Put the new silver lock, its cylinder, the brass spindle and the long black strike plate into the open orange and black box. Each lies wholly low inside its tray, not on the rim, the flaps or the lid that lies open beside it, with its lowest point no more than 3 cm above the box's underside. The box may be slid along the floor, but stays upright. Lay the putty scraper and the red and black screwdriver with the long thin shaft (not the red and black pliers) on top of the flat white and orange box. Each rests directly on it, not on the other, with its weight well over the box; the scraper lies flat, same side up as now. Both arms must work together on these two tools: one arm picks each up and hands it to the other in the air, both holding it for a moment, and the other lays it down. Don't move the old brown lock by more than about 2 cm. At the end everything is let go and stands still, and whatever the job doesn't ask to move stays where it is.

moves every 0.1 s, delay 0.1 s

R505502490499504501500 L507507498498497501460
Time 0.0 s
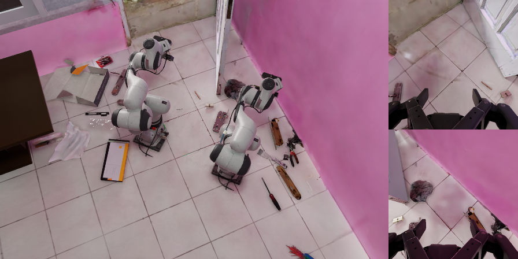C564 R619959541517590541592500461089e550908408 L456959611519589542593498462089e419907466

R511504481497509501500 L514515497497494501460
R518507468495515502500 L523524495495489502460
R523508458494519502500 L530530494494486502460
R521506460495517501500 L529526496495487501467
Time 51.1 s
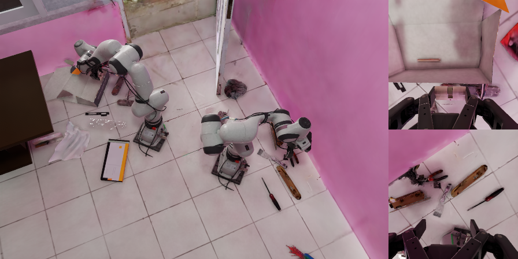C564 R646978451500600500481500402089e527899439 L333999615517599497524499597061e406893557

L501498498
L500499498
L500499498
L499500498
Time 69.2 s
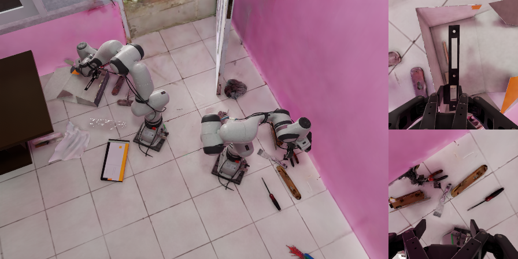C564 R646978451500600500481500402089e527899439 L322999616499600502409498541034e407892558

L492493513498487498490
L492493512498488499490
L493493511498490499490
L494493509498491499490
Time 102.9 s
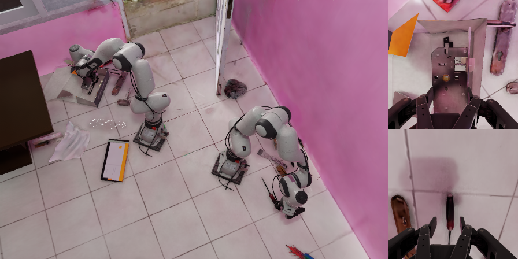C564 R640999384492598516410500457052e607888453 L312999607500600500597500478068e409896565

R500518502 L483527511
R499524502500499500500 L483540511
R497525500 L487543509
R496529498 L490548507
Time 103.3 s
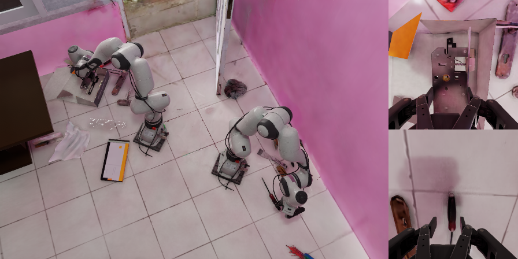C564 R641999385492598517410500457052e609890453 L309999609501600500598499478068e406900569

R496529498 L491547506
R497529497 L492544504
R497523497 L493532503
R498520496 L494527502
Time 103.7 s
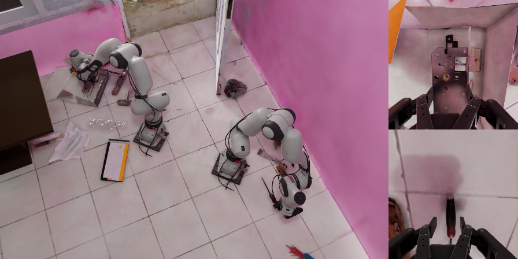C564 R640999386491598516410499457052e615893452 L308999610502600499597498478068e401907575

R500517496 L494522503
R501516495 L495521503
R502514495 L496519503
R501513495 L496518502
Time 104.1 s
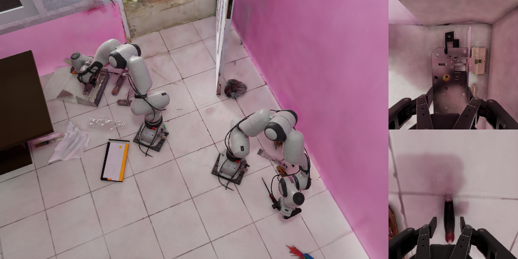C564 R639999386491598516410499457052e618895451 L308999610502600499597498478068e399911577

R502512495 L496515502
R502511495 L496514502
R502511495 L496513502
R502511495 L496513502
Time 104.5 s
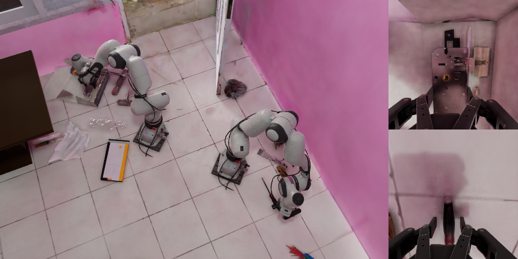C564 R639999386491598516410499457052e620896451 L308999610502600499597498478068e398913579

R501510495 L497511501
R501508495 L497508501
R502506495 L497505501
R502505495 L497503502
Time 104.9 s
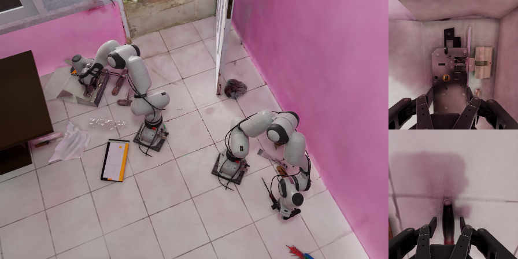C564 R639999386491598516410499457052e621897450 L308999610502600499597498478068e397914580

R503505496 L497503502
R501504496 L499503501
R500503497 L500502500
R500502498 L501501499
